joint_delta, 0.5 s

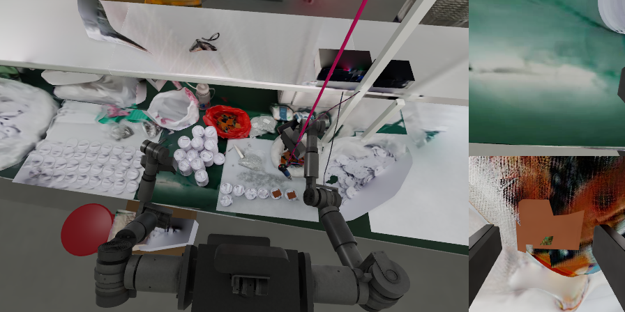R joints 156 -101 -69 -35 -23 99 55, 620 -237 49, 0 1 -100, -85 -53 0, 50. L joints -115 -88 106 -111 -14 133 -22, 451 408 95, 0 -2 -100, -1 -100 2, 80. Camera 38 39 1289, 40 2 -92, 6 -100 1

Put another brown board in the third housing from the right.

R502504502521500492515501
